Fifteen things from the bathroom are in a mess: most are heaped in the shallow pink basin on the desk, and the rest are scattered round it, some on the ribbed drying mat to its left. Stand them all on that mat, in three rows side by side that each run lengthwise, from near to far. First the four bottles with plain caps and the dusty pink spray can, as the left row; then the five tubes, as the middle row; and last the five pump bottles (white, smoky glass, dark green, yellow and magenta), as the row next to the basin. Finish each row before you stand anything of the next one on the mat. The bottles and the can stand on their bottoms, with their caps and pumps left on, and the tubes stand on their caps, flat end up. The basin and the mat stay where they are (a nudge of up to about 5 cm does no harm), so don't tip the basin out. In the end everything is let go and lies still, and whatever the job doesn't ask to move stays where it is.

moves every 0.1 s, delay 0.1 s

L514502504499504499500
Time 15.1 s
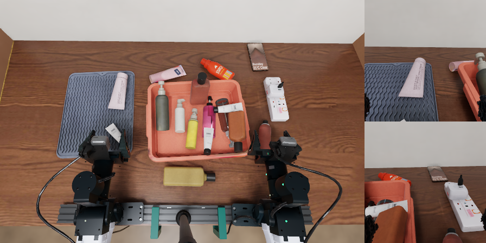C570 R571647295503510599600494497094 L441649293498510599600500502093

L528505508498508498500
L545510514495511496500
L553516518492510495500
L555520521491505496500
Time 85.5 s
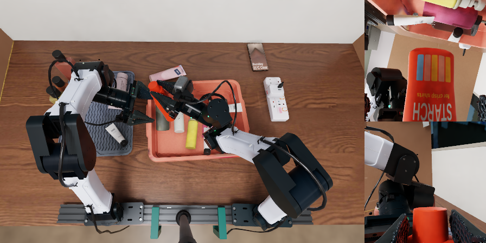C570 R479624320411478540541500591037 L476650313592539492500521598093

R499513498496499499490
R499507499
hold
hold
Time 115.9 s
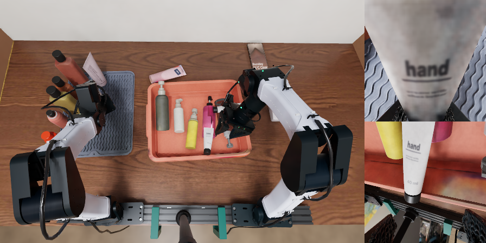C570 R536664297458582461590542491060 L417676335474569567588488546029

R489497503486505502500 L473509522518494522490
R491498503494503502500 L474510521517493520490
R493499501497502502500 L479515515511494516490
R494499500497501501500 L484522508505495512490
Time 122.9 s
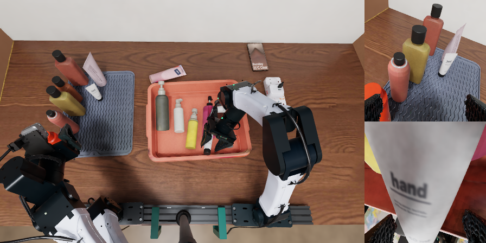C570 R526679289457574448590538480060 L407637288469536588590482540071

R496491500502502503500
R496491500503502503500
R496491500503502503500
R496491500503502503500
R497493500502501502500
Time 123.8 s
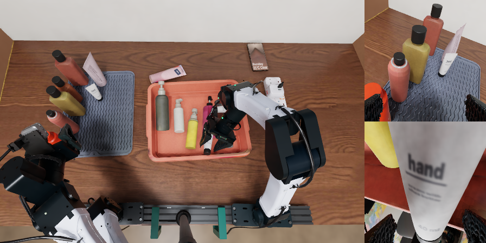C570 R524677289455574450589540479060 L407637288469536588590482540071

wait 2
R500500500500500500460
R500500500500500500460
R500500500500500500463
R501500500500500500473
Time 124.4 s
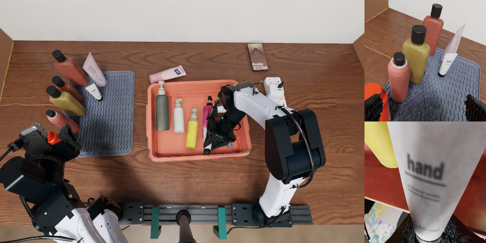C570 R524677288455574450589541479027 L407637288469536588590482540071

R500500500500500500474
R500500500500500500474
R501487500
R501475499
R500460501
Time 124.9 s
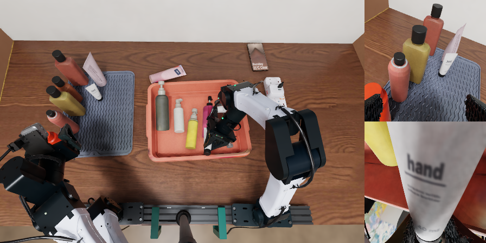C570 R525676287455573449589540478027 L407637288468536588590482540071

R498451508504499501490
R487460514511493502490
R477473517517487502490
R461486518524479501490
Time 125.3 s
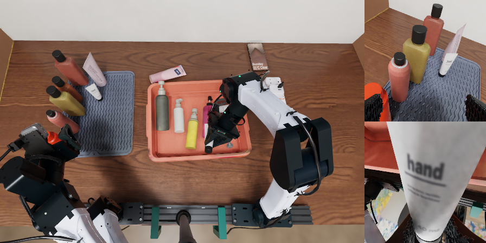C570 R522663288456574450589541482027 L407637288468537588590482540071

R452492521530474501490
R441493528535472502490
R437493531537473502490
R434495534537476502490
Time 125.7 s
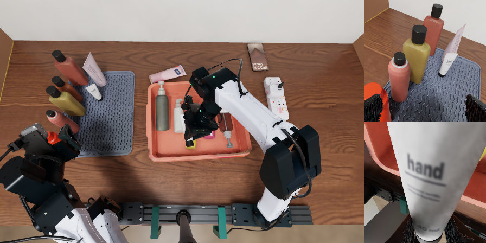C570 R503658293462586465586546521027 L407637288468537588590482540071

R434501535535479501490
R434507537533483501490
R433509538534486503490
R433513539535490504490
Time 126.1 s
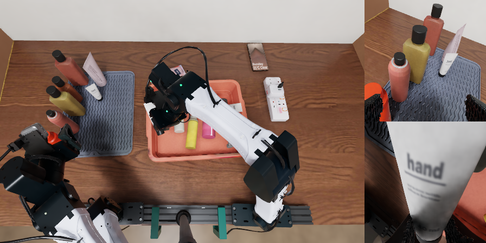C570 R477655301457590492572539558027 L407637288468537588590482540071

R434516539535493505490
R435523540534497506490
R437529541533500507490
R440537541531504507490
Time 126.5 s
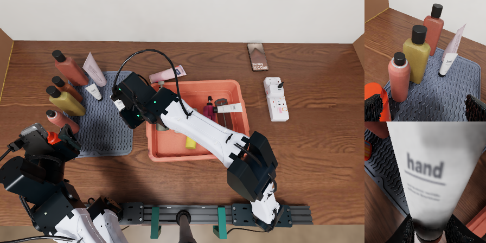C570 R450655311440578520559525577027 L407637288468537588590482540071

R443546539529506506490
R445554538527509505490
R445554538526511506490
R448545538524513508490
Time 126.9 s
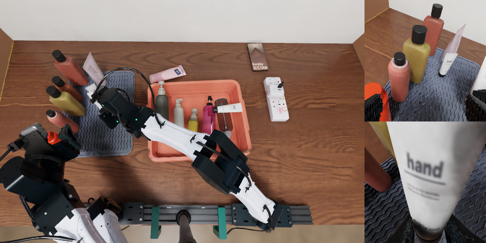C570 R426665320428555543557511581027 L407637288468537588590482540071

R453536537522514509490
R470533531516512506490
R484535524511510503490
R496533518507508500490
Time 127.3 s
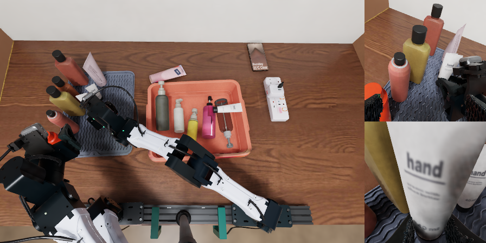C570 R410677327426537557562504578027 L407637288468537588590482540071

R501531514505507500490
R503526511504506499490
R502522509503505499490
R502517508503504499490
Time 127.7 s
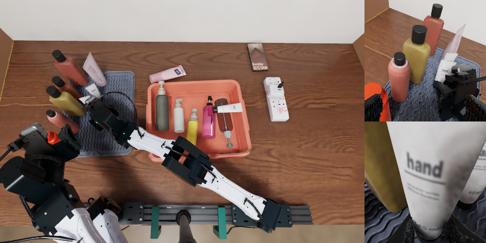C570 R409684329428534560564502577027 L407637288468537588590482540071

R502512508503504499490
R502510507503504499490
R502510507503504499490
R503511507503504498490
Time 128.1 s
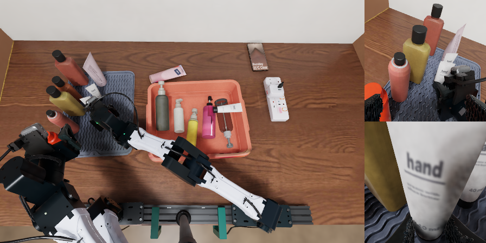C570 R409685329428534560564502576027 L407637288468537588590482540071

R503511507503504498490
R503511506502503498490
R502508504
R501502502
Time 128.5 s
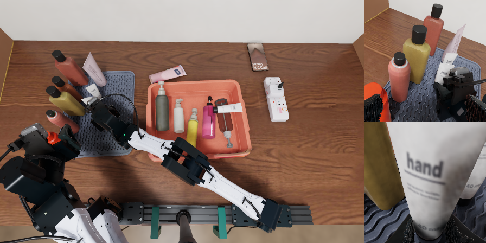C570 R409688331430534563566500575027 L407637288468537588590482540071

R500498501
R500496501
R499496500
R499497500
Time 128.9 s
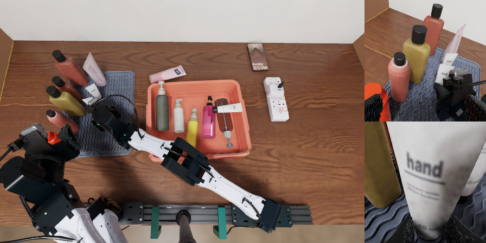C570 R410688331430534563567499574027 L407637288468537588590482540071

R499497500
hold
hold
hold
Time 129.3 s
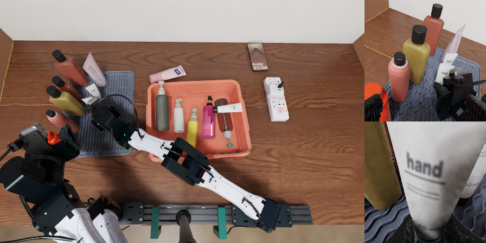C570 R409688331430533563567499574027 L407637288468537588590482540071

R500499500500500500540
R500499500500500500540
R500500500500500500532
R500500500500500500505
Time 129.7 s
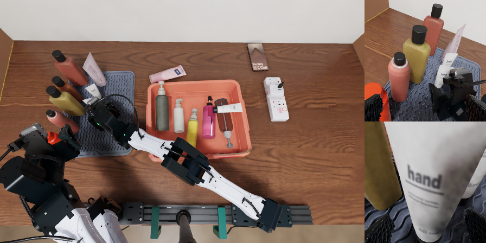C570 R409688331430533563567499574065 L407637288468537588590482540071

hold
hold
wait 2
R505498496
R509496491
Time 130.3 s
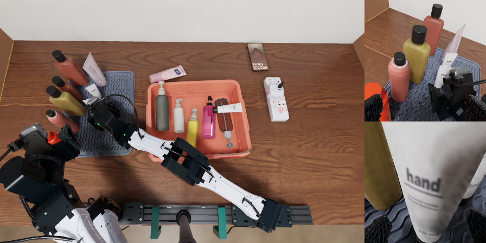C570 R409687331430533564567499574068 L407637288468537588590482540071

R520494482
R525481476
R529462475498501501500
R532451476496501501500
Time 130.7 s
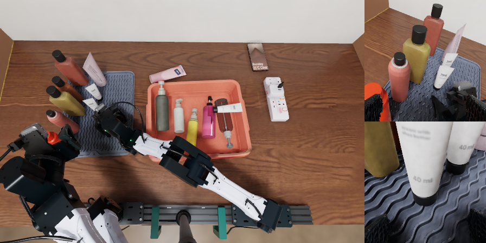C570 R417692325431537562567498575068 L407637288468537588590482540071

R544444484488505499500
R554441490479508497500
R564441496473513499492
R569440502471517502492
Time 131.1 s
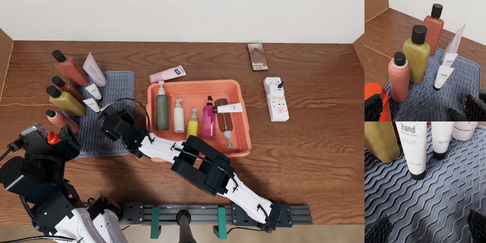C570 R430680318438552559569501572067 L407637288468537588590482540071

R577451507470522505500
R579462505469525507500
R581474502468528508500
R581480500468531509500
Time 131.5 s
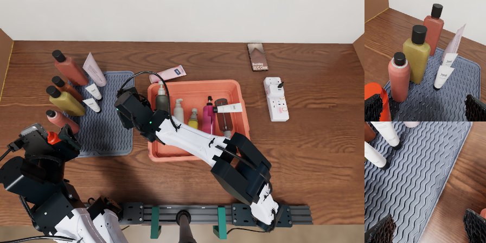C570 R455664321453571553584517551061 L407637288468537588590482540071

R581484500468534510500
R580487499468537510500
R577492499468539511500
R572494499469541511500
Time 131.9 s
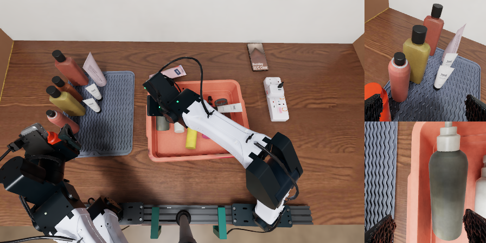C570 R482660322469586540595529510061 L407637288468537588590482540071

R568494500471542512500
R563490502474543512500
R560485505478545513500
R558483506479546512500
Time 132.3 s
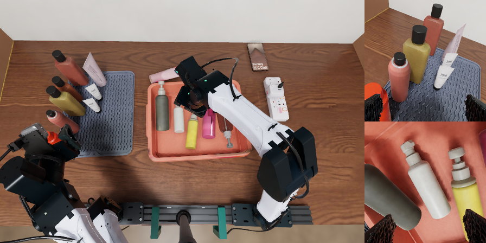C570 R507662323481596522587526459061 L407637288468537588590482540071

R558486505480546512500
R557488506480547512500
R556494504480546511500
R553498504480545511500
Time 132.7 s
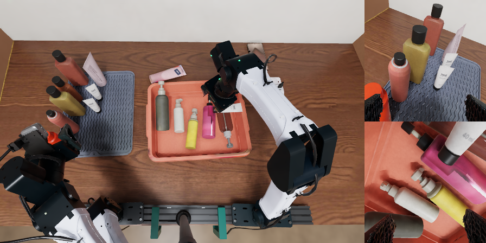C570 R528658326482598511555519419061 L407637288468537588590482540071

R543504503482538509500
R534506501484532508500
R517504499489521506500
R506503497493513505500
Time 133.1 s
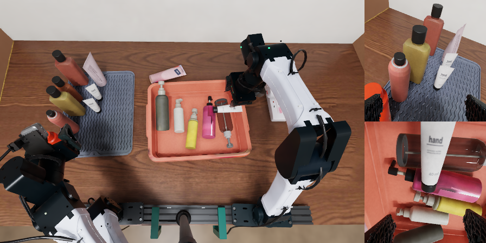C570 R543657328478598504520508402061 L407637288468537588590482540071

R500503496495507504500
R500504496495505503500
R501504496496504503500
R501504496496503502500
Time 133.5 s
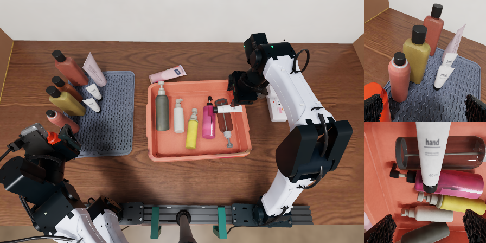C570 R543657329476597503515507401061 L407637288468537588590482540071

R502504496496503502500
R502504497497502501500
R501503498
R500501498
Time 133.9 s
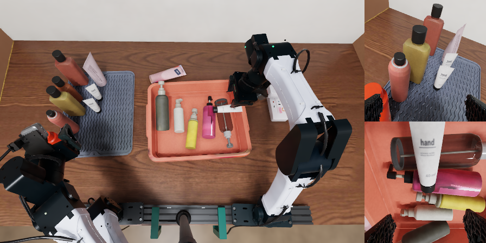C570 R544657328475597501512504401061 L407637288468537588590482540071

R500501498
R500501498
R501501498
R500501498
R500501499
R500501499
R501501499
R501501499
R500501499
R497513499
R495524499
R491532499
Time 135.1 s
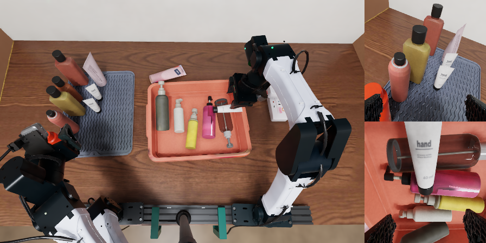C570 R544660327475597500511503401061 L407637288468537588590482540071

R489532500499500501500
R487533500
R485534500
R486530499
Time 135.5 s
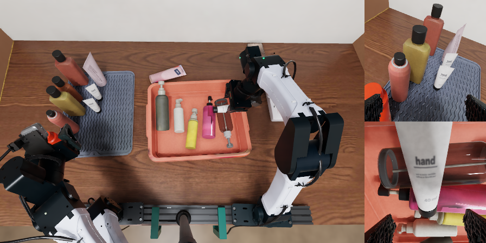C570 R543671328475597500510503401061 L407637288468537588590482540071

R488524498
R490516500
R491512500
R492508501
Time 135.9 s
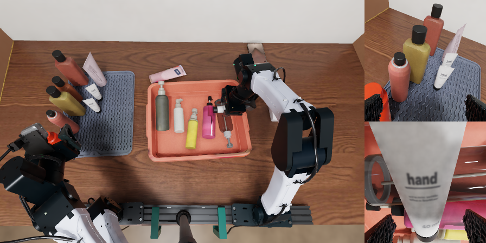C570 R541678327475597499510502401061 L407637288468537588590482540071

R492505501
R493503501
R493503501
R493503501
R493503501
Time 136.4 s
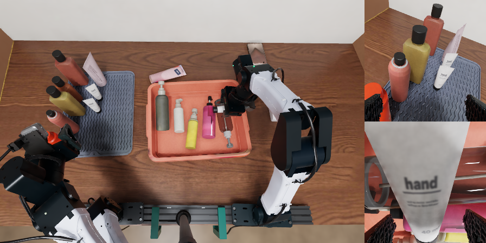C570 R540679327475597499510502401061 L407637288468537588590482540071

R494502500
R497502500
hold
hold
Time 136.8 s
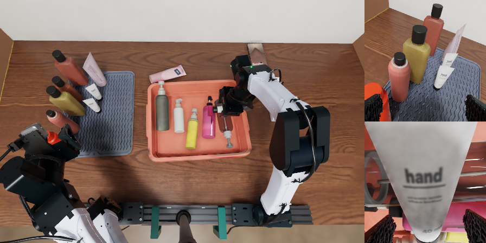C570 R539679327474597499511502401061 L407637288468537588590482540071

hold
hold
R500500500501500500460
R500500500501500500460
R500499499500500500461
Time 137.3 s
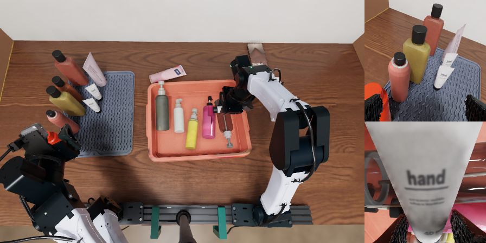C570 R539680327474597499511502401034 L407637288468537588590482540071

R500498499500500500472
R500498500500500500472
R500498500500500500472
R500486499 L511491502499503501500
R500473500 L523482503499506502500
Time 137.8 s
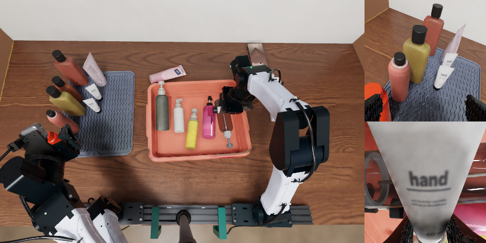C570 R539680327474597499511502401029 L407637288469537587590482540071

R499456502502499500490 L541463507499513504500
R497440512507498500490 L552448508500517506500
R484443513515490500490 L557441510501521507500
R473450512521483499490 L556442510501522506500
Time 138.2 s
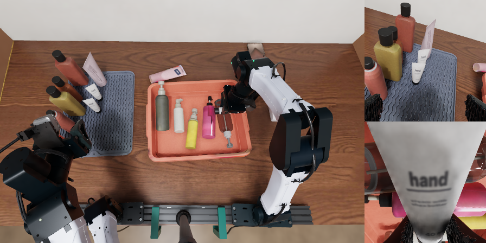C570 R539672324475597493511495401029 L423626291485540591596485523071

R458458506526472496490 L544456510499517505500
R450462505531465494490 L535466509498514505500
R446467501533462493490 L517482505498506503500
R447472496533461491490 L505491503
